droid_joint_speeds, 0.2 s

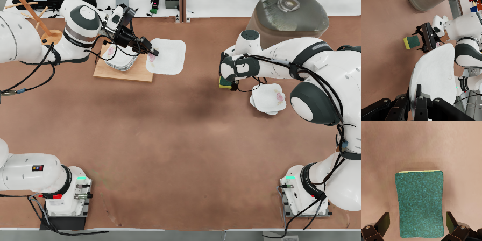R joints 51 32 -24 -119 22 145 -67, 511 -264 20, -2 -2 -100, 98 -18 -1, 89. L joints 2 10 -27 -119 -63 123 41, 493 124 295, -14 -82 -56, -35 -48 80, 10. Camera -92 7 1032, 36 1 -93, 0 -100 -1

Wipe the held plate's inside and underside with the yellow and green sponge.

[-0.01, 0.00, 0.00, 0.02, 0.00, -0.04, 0.00, 0.05, 0.00, 0.00, 0.00, 0.00, 0.00, 0.00, 0.00, 1.00]
